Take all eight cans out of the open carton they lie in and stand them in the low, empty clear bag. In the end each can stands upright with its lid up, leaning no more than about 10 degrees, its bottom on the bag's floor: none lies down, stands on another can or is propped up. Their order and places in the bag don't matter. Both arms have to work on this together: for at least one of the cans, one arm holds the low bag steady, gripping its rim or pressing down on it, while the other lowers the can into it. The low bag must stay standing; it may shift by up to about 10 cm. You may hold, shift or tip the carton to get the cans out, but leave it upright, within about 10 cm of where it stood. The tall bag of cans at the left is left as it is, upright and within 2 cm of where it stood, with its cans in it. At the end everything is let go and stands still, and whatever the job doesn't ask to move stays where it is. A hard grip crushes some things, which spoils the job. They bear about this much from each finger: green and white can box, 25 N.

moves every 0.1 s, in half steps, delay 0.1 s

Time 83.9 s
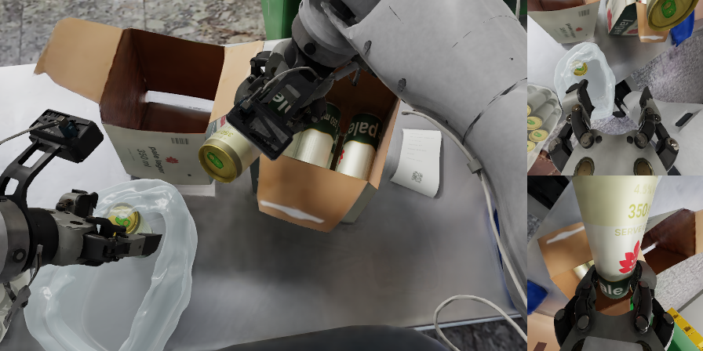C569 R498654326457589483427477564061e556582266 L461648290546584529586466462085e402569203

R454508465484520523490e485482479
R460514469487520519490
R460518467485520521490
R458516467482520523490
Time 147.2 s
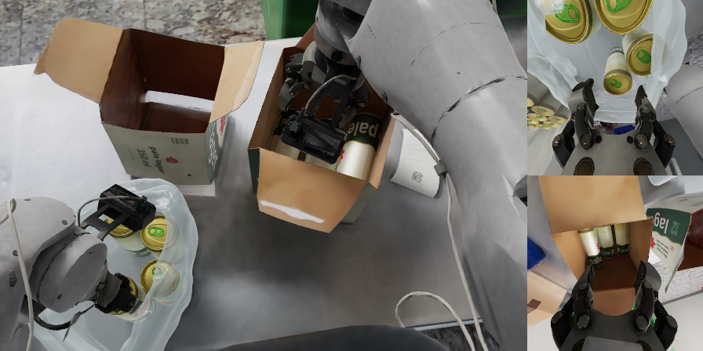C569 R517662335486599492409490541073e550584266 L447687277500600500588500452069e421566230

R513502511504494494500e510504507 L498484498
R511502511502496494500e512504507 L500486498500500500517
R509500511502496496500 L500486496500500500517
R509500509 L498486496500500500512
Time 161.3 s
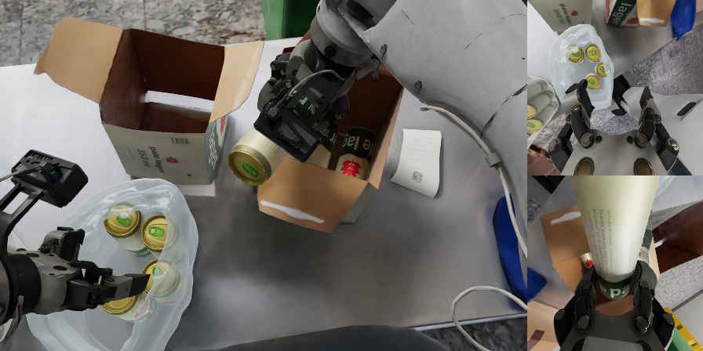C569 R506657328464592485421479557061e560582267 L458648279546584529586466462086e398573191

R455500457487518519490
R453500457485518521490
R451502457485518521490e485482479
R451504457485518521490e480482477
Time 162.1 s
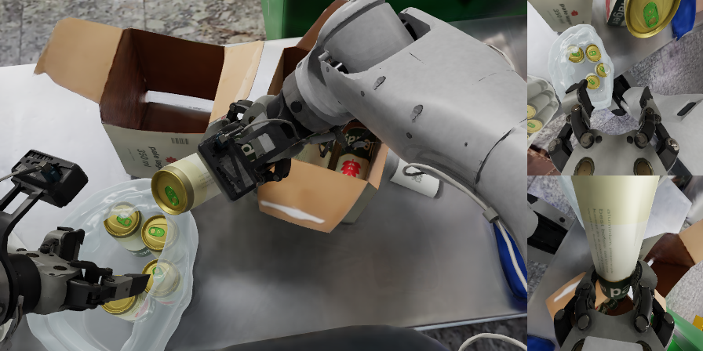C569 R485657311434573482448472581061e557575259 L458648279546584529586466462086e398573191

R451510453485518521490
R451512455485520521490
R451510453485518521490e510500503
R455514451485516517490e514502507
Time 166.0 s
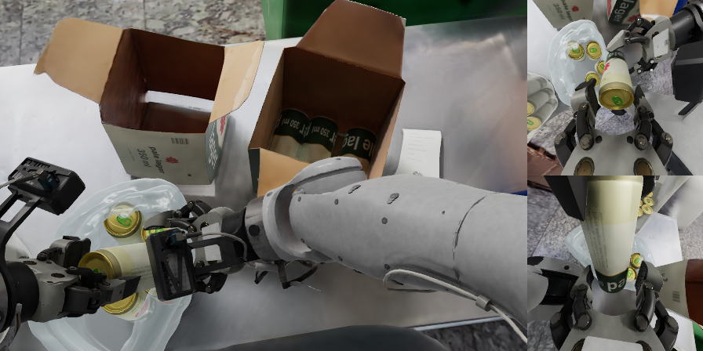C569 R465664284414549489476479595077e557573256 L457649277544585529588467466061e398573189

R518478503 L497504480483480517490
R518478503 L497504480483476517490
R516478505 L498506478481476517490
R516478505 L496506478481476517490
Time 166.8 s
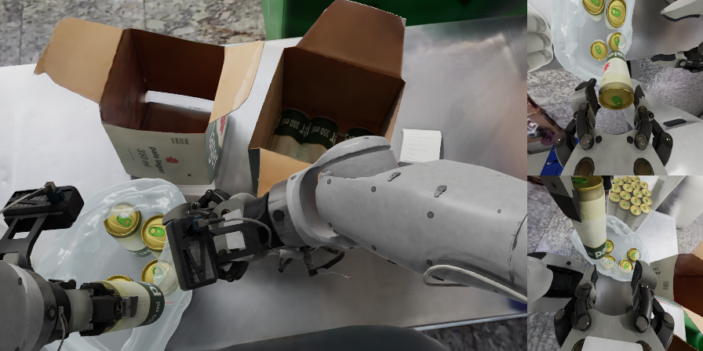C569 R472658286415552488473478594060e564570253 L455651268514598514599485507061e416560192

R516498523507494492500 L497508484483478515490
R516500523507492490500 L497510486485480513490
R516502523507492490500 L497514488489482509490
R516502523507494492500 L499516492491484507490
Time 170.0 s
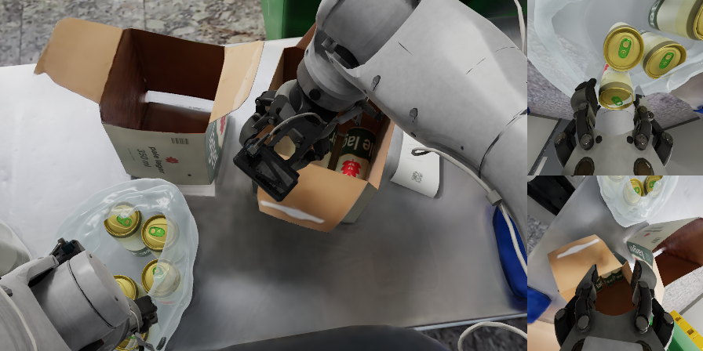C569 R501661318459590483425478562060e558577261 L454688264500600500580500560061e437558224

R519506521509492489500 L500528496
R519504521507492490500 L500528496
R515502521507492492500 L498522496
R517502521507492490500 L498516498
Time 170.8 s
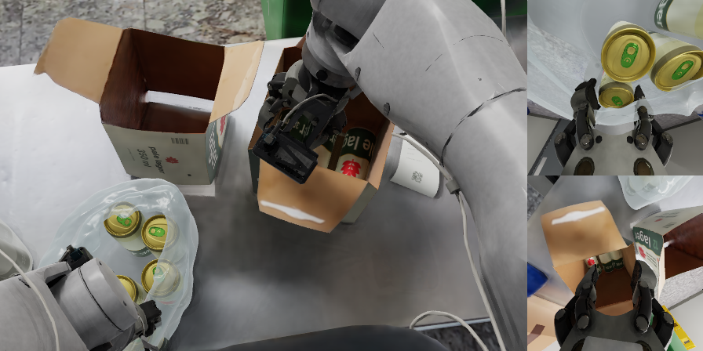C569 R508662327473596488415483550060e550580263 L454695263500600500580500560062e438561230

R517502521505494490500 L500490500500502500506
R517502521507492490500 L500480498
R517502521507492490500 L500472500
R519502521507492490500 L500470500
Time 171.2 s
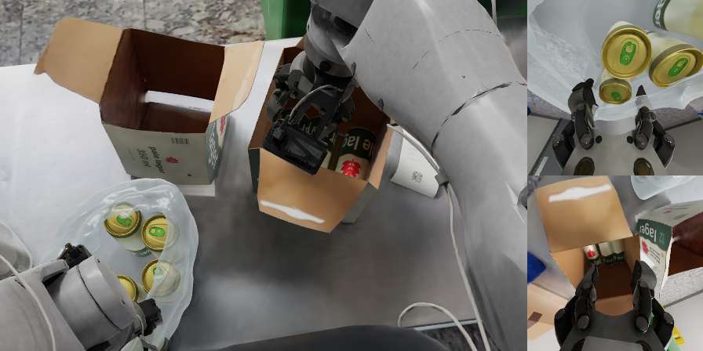C569 R512662330480597489412487546060e549582264 L454693263500600500581500559069e438560228

R517502521507492490500 L500472500
R515502519507492492500 L500476500
R513502517505492492500e507508511 L500478498
R513502515505494492500e509508511 L500480498
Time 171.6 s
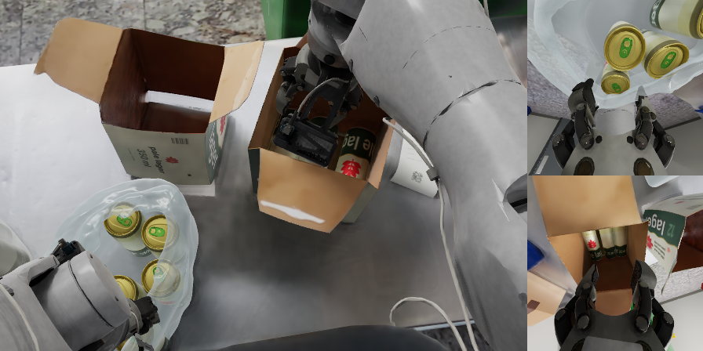C569 R516663334487599493409491540060e548584265 L454687263500600500581500559069e437558223

R505500512504496498500 L500482498
R507500513504496496500 L500484498500500500517
R509500515502496494500 L500486500500500500517
R509500513502496494500 L500486500500500500511
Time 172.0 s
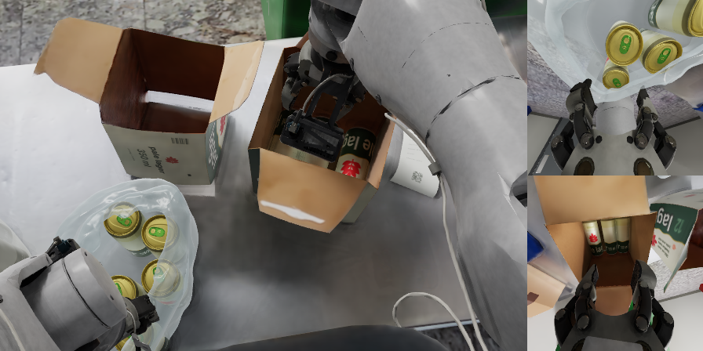C569 R518663337490599495407493537060e549585267 L454684263500600500581500559079e437557219

R507500511504496496500 L500488500
R507500509502496496500 L500488500
R507500509502496496500 L500488500
R505502508502496496500 L502490502
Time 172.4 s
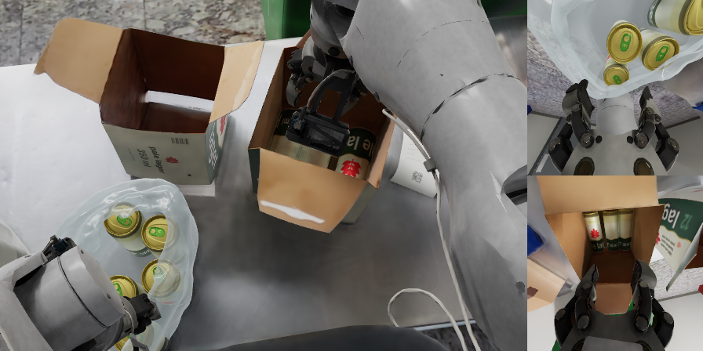C569 R519663339493600496406495535060e548586267 L454682263500600500580500559085e436556217

R505500508 L502490500
R505500508502498496500e510502505 L500490500
R504500506e512500505 L500492500
R502500506502496500500 L500496500
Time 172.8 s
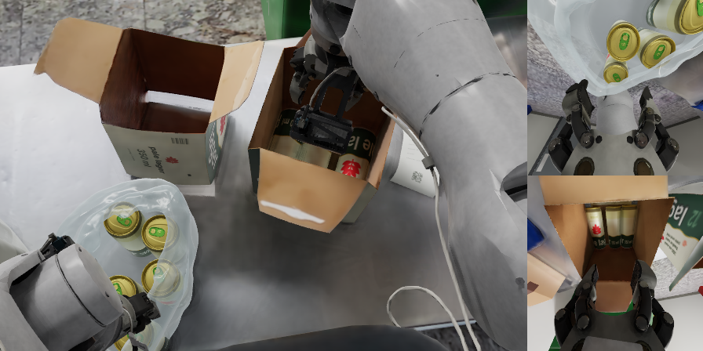C569 R521663340496600497406497533060e549587268 L454680263500600500580500559085e436556215

R505500508504496498500
R505500510504498496500
R505498508502498496500
R505500508502496496500
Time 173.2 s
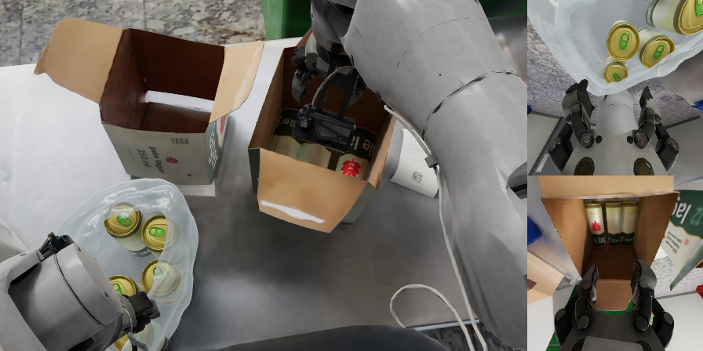C569 R522663342498600499405498531060e549587269 L454680263500600500580500559085e436556215

R506500506
hold
hold
hold
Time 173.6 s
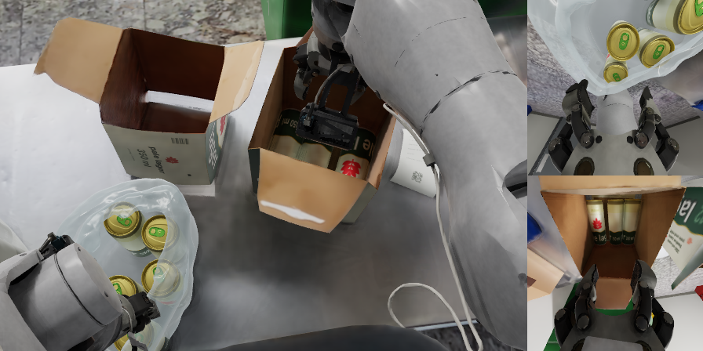C569 R522663342499600500405499530060e549588269 L454680263500600500581500559085e436556214

hold
L502496504502502498500e494500496
L507488517509508493500e483500489
L514476533515516485500e469502480
L517462543519522481500e456504471
L519450551523528480500e444508464
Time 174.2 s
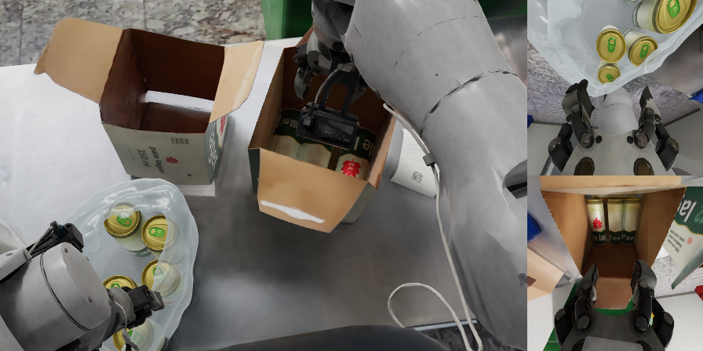C569 R523663343499600500405499530060e549588269 L456676268507599507585490551085e431556211

L519440551528534478500e437514460
L515434547530538476500e431520455
L509430539530542478500e429526453
L502432528529542484500e429532455
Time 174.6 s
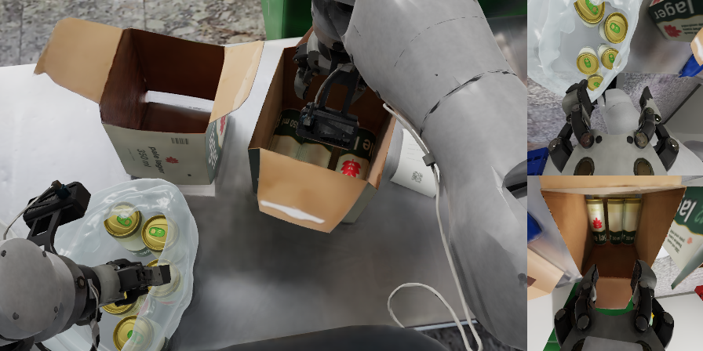C569 R522663343499600500405499530060e549588269 L460664277527594521593469521085e418559203

L495438520529542488500e431538457
L489448511527542492500e434542461
L482458505524538496500e442542468
L480468501520534499500e450540472
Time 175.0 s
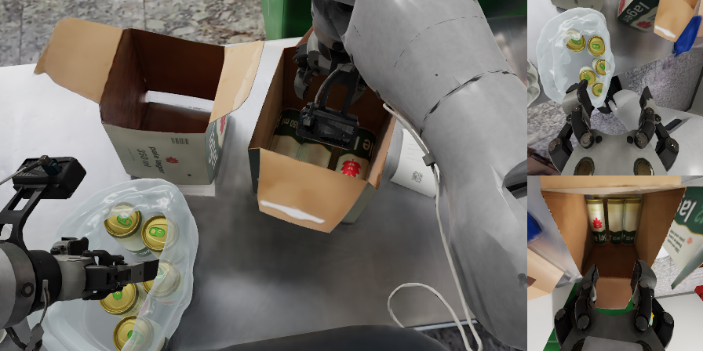C569 R522663343499600500405499530060e549588269 L458651280542586528590462480085e404568195

L480476499516528501500e461536479
L484484499512520501500e471528486
L490492501508510501500e483518491
L496498500e494506498
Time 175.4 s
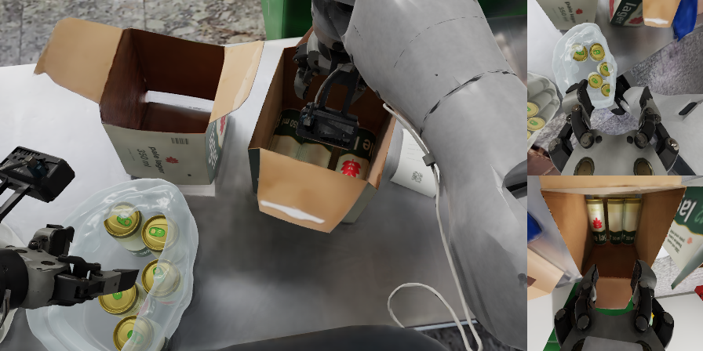C569 R522663343499600500405499530060e549588269 L455648280545584529587466463085e397573191

hold
hold
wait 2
R503526510
R508550523
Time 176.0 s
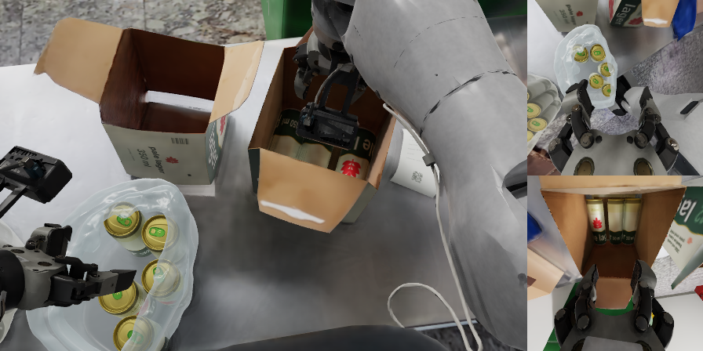C569 R522664343499600500404499530060e549588270 L455648280546584529586466462085e397574191

R512564525
R512564525
R509566521500500498500
R507566515
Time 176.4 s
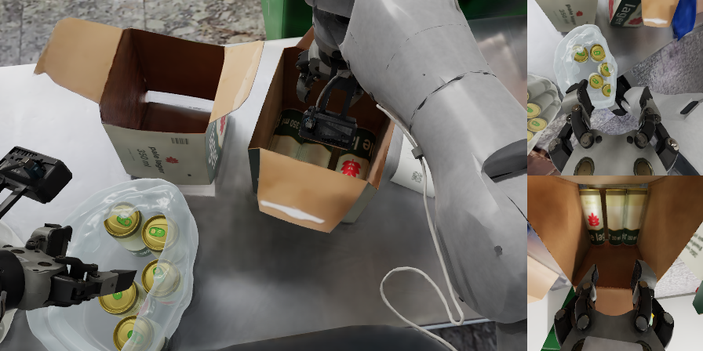C569 R524676348499600500404499529060e549596274 L455648280546584529586466462085e397574191

R506568506
R502568502e515530517
R500570498e515532517
R498570496
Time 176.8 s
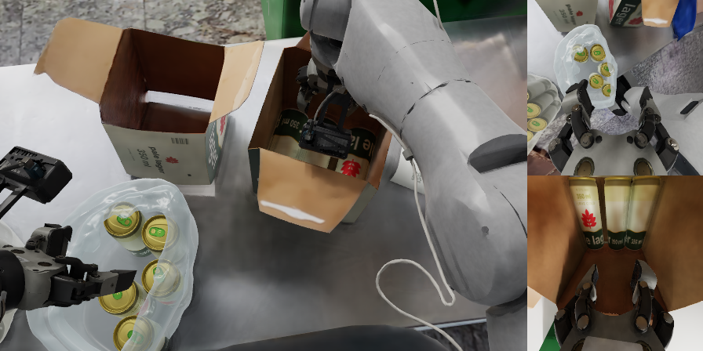C569 R525691350501600501404500529060e550603278 L455648280546584529586466462085e397574191

R500570494
R500570496
R500572496
R500570498
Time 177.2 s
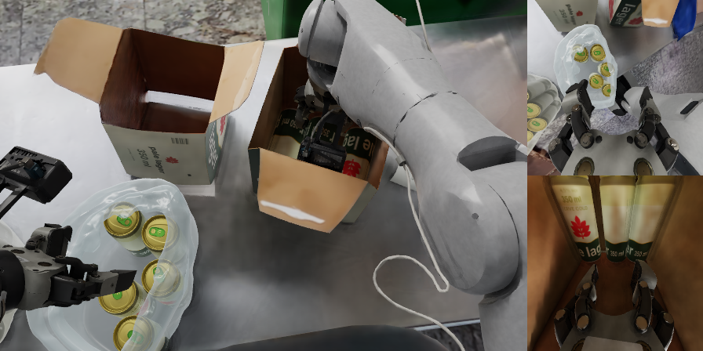C569 R525705350501600501404500529060e551611281 L455648280546584529586466462085e397574191

R500562496
R500556498
R500544498
R502536498
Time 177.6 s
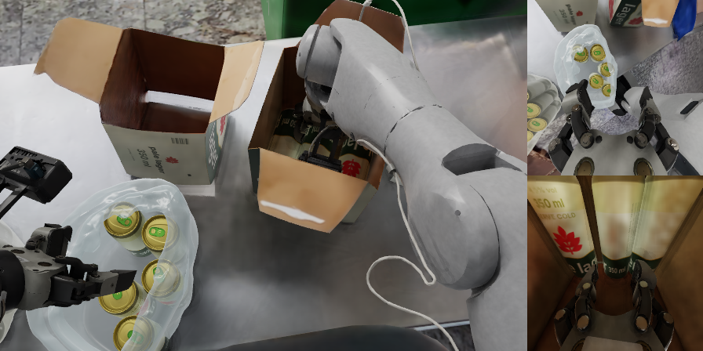C569 R525715349501600500404500529060e551617282 L455648280546584529586466462085e397574191

R506524498
R510520497
R508518497
R506520496
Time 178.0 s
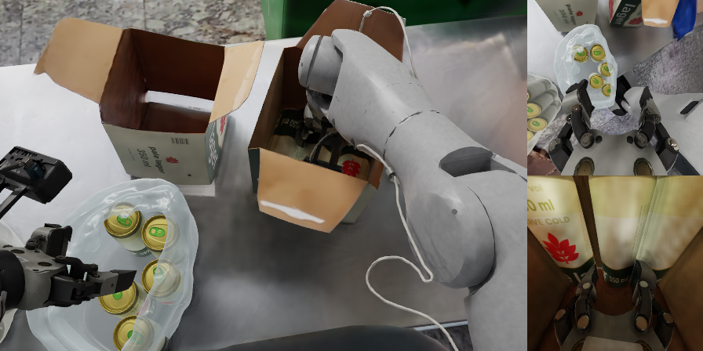C569 R526720349500600501404500529059e551620283 L455648280546584529586466462085e397574191

R504516496500502500486
R504506500500502500486
R502502498498502500490
R502502498498502500490
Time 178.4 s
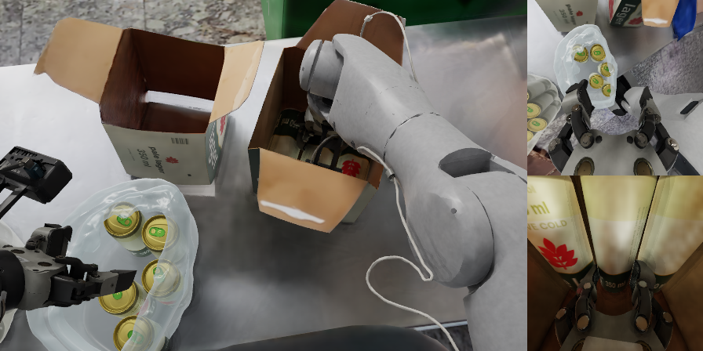C569 R527721349500600501404500529056e551621283 L455648280546584529586466462085e397574191

R502502498500500500490
R504502502
R506502506
R506502506
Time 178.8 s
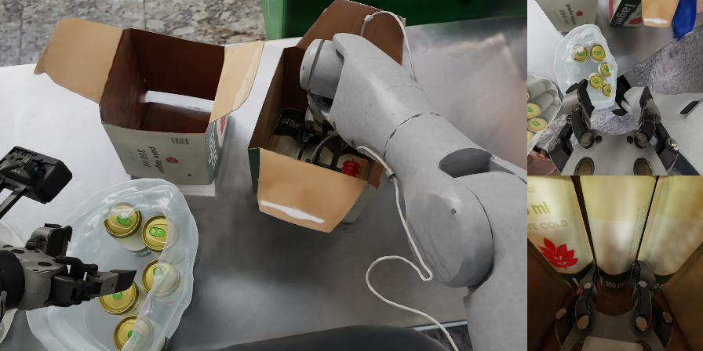C569 R527721349500600500404500529056e551621283 L455648280546584529586466462085e397574191

R504502504
R504502502500500500514
R504502502500500500506
hold
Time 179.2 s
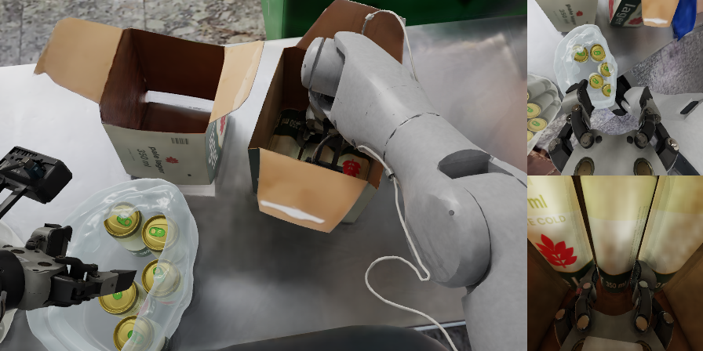C569 R527721350500600500404500529059e551622283 L455648280546584529586466462085e397574191

hold
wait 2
R502490500
R502478500
R500486496
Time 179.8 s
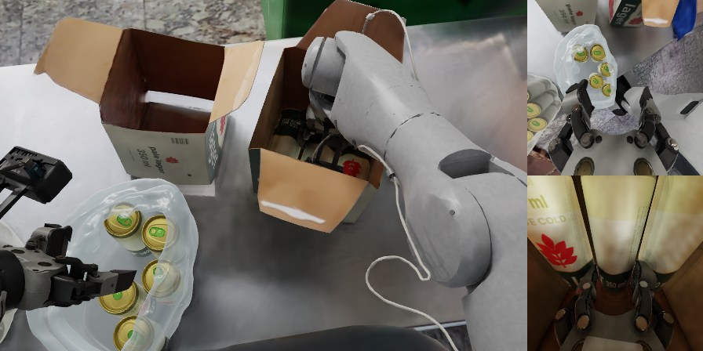C569 R527720350500600500404500529060e551622283 L455648280546584529586466462085e397574191

R497502492
R495514492
R496516494
R496518494
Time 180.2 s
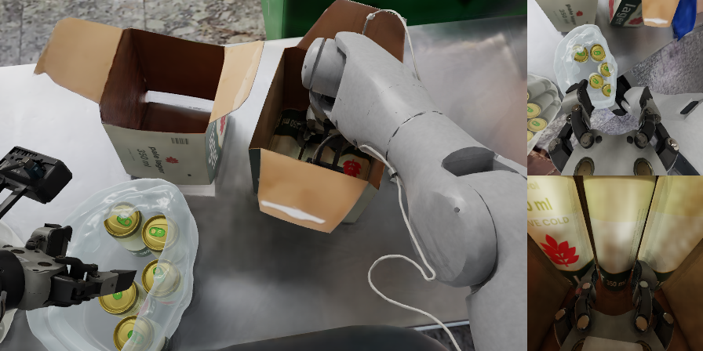C569 R527721349500600501404499529060e552620283 L455648280546584529586466462085e397574191

R496518494
R497514492
R497512492
R497510492498500500473
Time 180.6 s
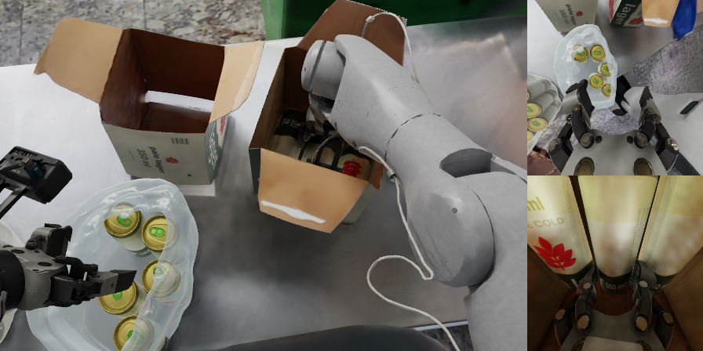C569 R527722349500600501405499530058e552621283 L455648280546584529586466462085e397574191

R497510490498500500473
R497510490498500500475
R497510490498500500475
R497510490498500500475
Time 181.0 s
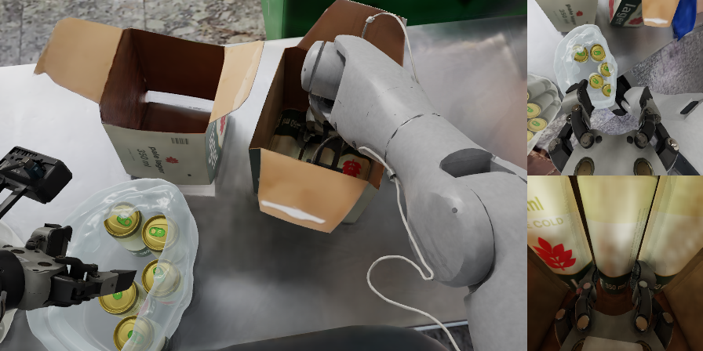C569 R527722349500600502405500530058e552621283 L455648280546584529586466462085e397574191

R497502492
R498494494
R498488494
R498480496
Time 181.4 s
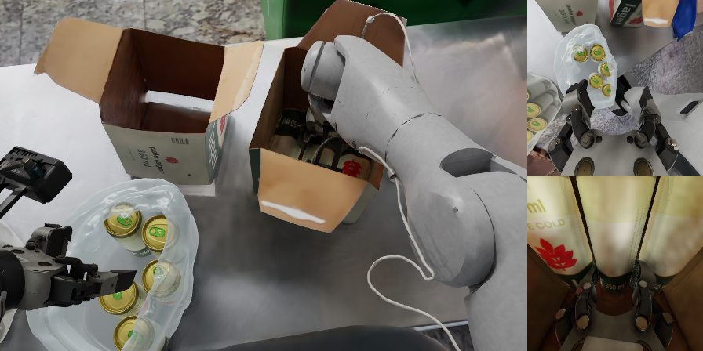C569 R527722349500600501405500530057e552621283 L455648280546584529586466462085e397574191

R496484500500500500476
R496488504500500502476
R496492502500500502476
R496494504
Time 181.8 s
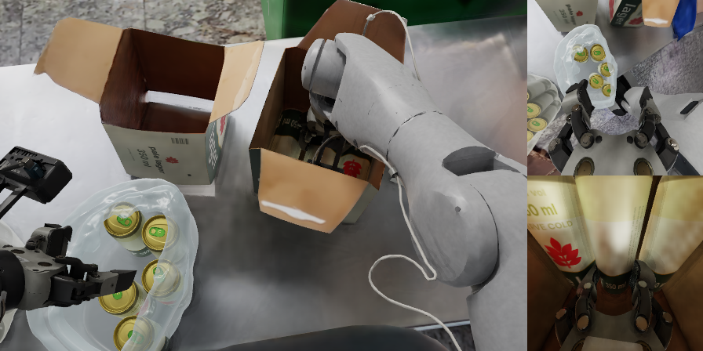C569 R528720348500600500405500530056e552620283 L455648280546584529586466462085e397574191

R494494504
R494494504
R496496502
R496496500
R496496500
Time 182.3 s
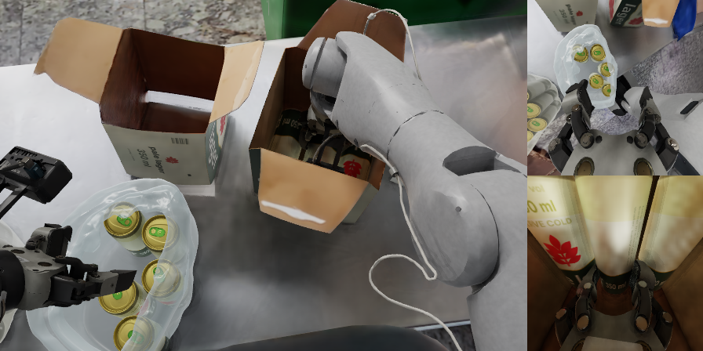C569 R528720349500600500405500530056e552620283 L455648280546584529586466462085e397574191

R496498500
hold
hold
hold
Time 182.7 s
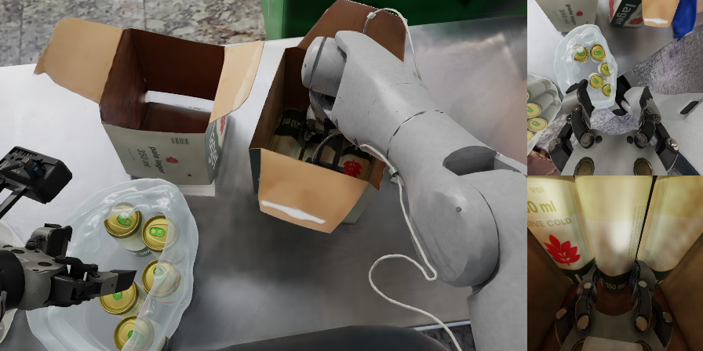C569 R527719349500600500405500530056e552620283 L455648280546584529586466462085e397574191

hold
R500508500
R498516500
R500514502
R504506506
R503502508
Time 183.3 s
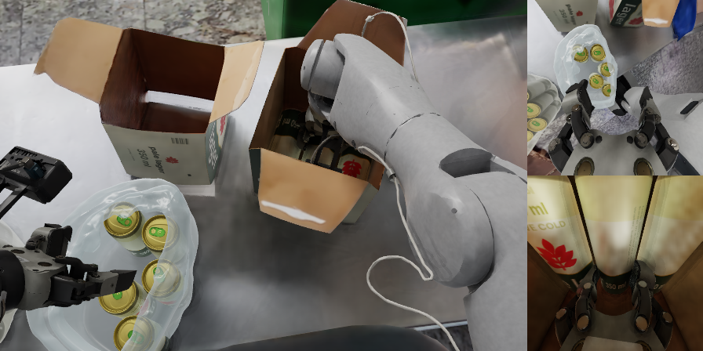C569 R527721349500600500405500530056e551621283 L455648280546584529586466462085e397574191

R504502506
R504502502500498498514
R502500500500498500506
hold
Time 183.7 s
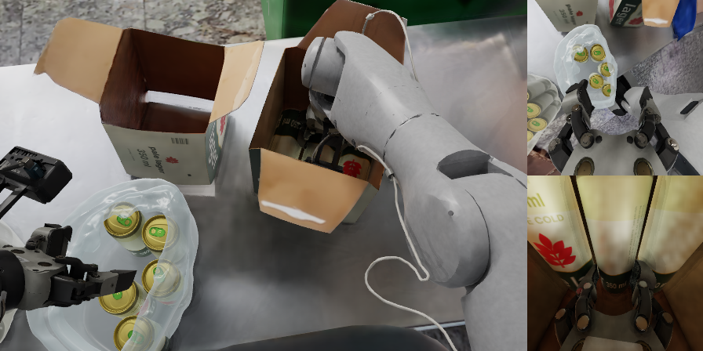C569 R527721350500600500405500530060e551622283 L455648280546584529586466462085e397574191

hold
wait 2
R500490500
R500480498
R500488494
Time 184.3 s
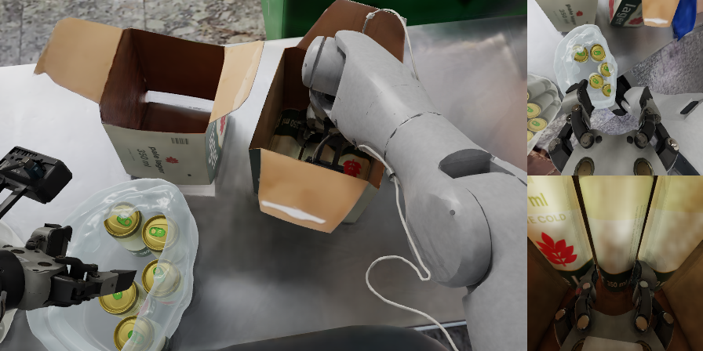C569 R527719350499600500404499529060e551621283 L455648280546584529586466462085e397574191

R503504490
R503518490
R500520496
R500522496
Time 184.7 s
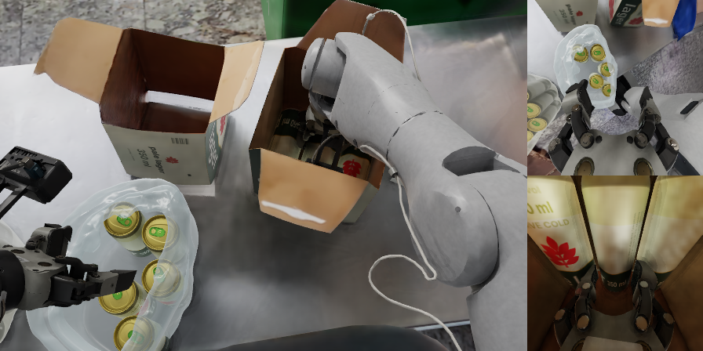C569 R527721349499600501404499529060e552620283 L455648280546584529586466462085e397574191

R500520494
R499518492
R499514492
R499514492498500500473
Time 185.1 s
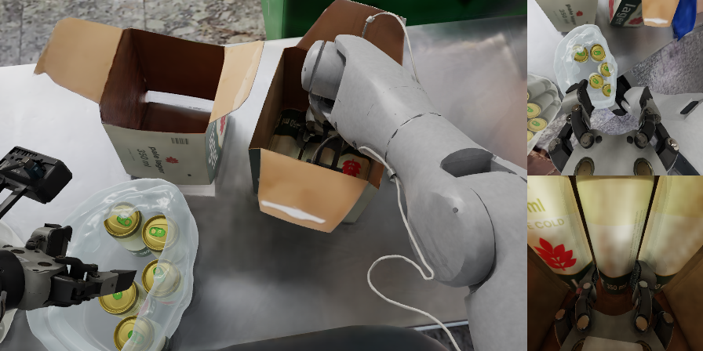C569 R527722349499600501404499530058e552621283 L455648280546584529586466462085e397574191

R499512492498500500473
R501512490496500500476
R501512490496500500476
R501512492498500500476
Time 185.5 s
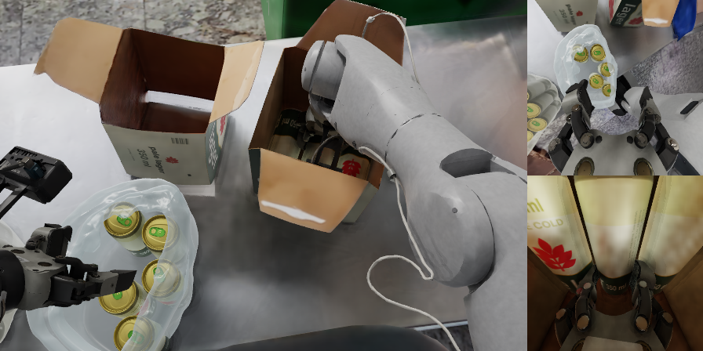C569 R527722349499600501405499530057e552622283 L455648280546584529586466462085e397574191

R501502492
R500494494
R500488494
R502480498
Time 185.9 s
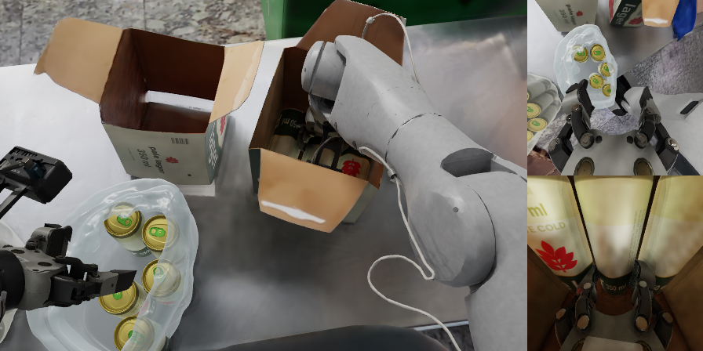C569 R527722348499600500404499530057e552621283 L455648280546584529586466462085e397574191

R502484502
R502492502
hold
hold
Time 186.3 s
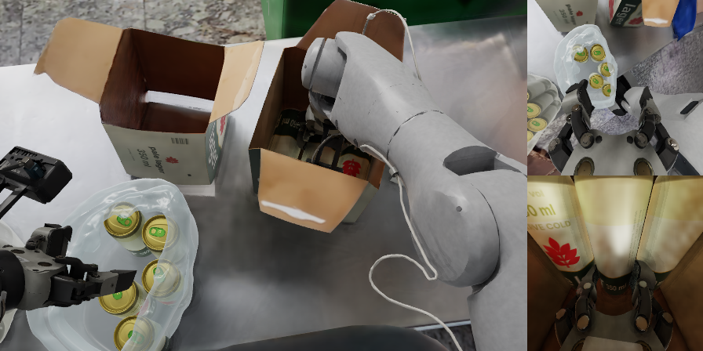C569 R527720348499600500404499529057e552619283 L455648280546584529586466462085e397574191

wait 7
R502494500
R500488500
R500480500
R500474500
R502468500
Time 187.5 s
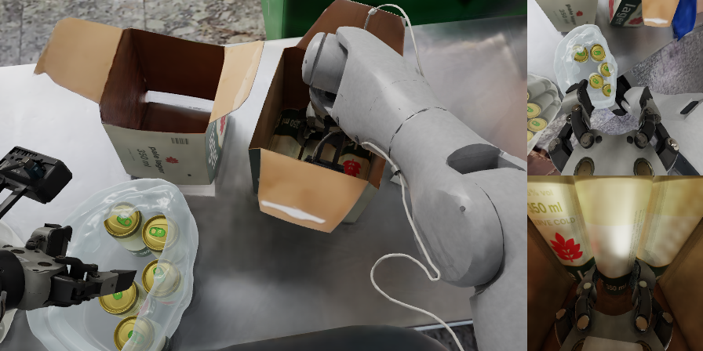C569 R527717349499600500405499530057e552617283 L455648280546584529586466462085e397574191

R502464500
R502462500
R502462500
R502462500
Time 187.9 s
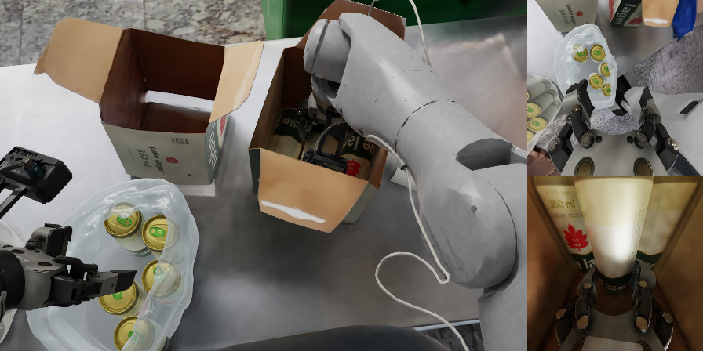C569 R527708349499600500404499530057e552612281 L455648280546584529586466462085e397574191

R502462500
R502462500
R502462500
R500464500
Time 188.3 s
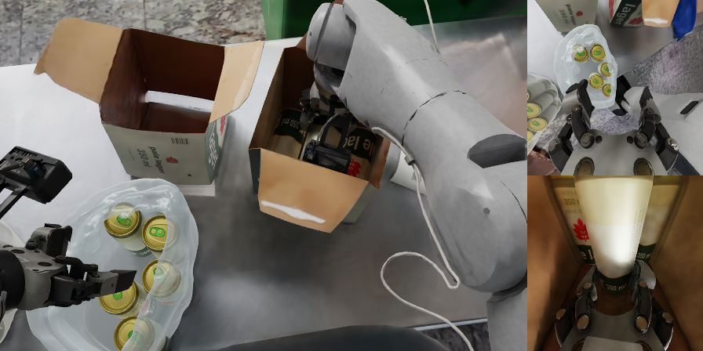C569 R527701349499600500404499530057e553607280 L455648280546584529586466462085e397574191

R500464500
R500464498
R500462500
R500462500
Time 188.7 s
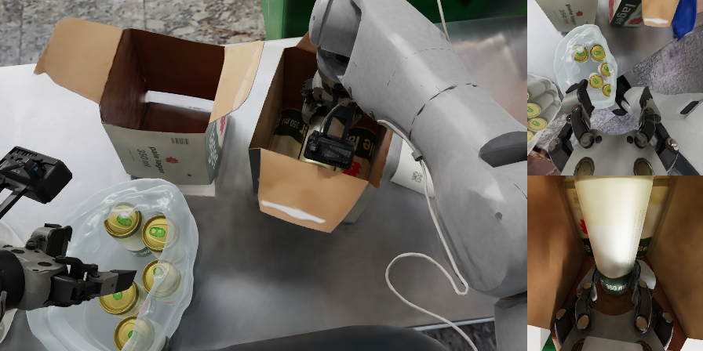C569 R527694349499600500405499530057e553603279 L455648280546584529586466462085e397574191

R500462502
R500462502
R498462502
R498462500
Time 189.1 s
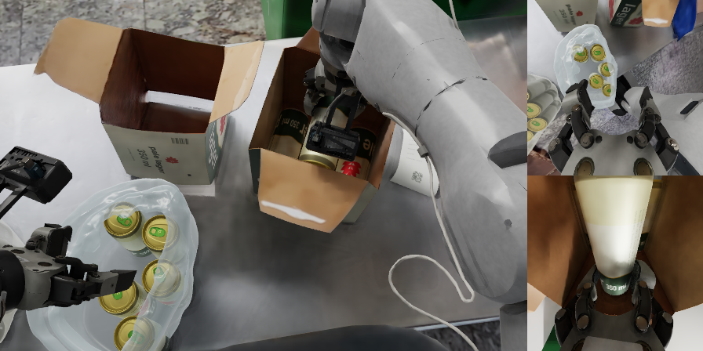C569 R527686349499600500405499530057e553600277 L455648280546584529586466462085e397574191

R498460500
R500460502
R500462502
R500462502
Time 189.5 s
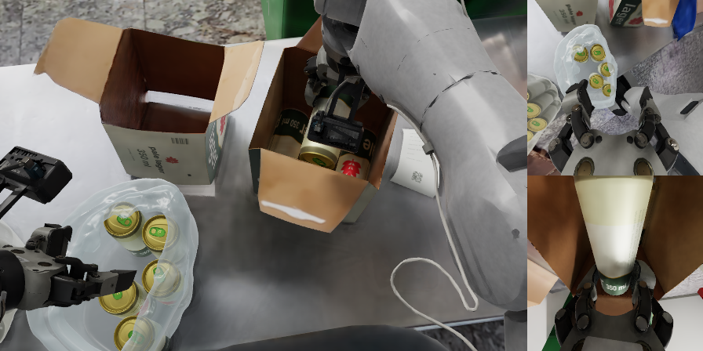C569 R527678348499600500405499530057e552597276 L455648280546584529586466462085e397574191

R498462502
R498462502
R498462500
R500462502
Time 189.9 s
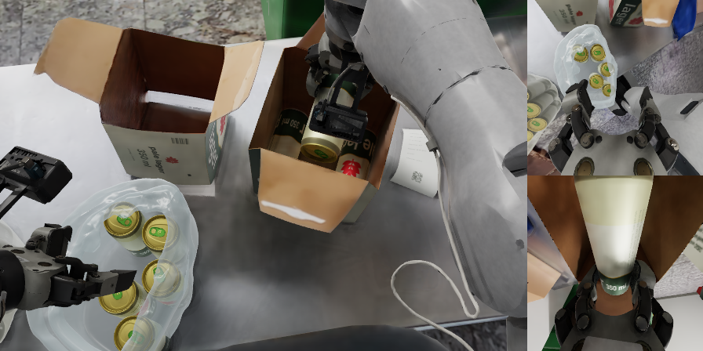C569 R527671348499600500405499530057e552595275 L455648280546584529586466462085e397574191

R500462502
R500462502
R498462502
R498478502
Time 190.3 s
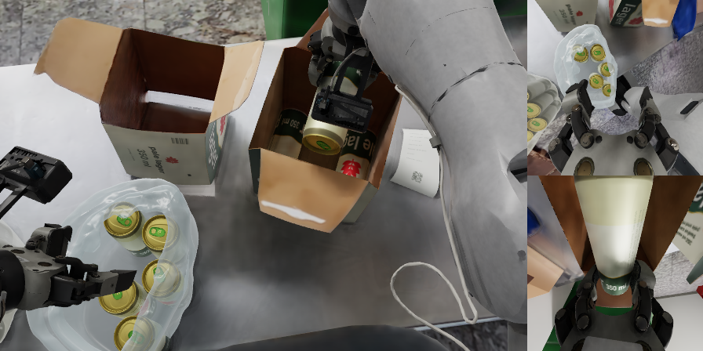C569 R527663348499600500405499530057e551593273 L455648280546584529586466462085e397574191

R498492502
R500500500
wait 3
R496500496
R491500491
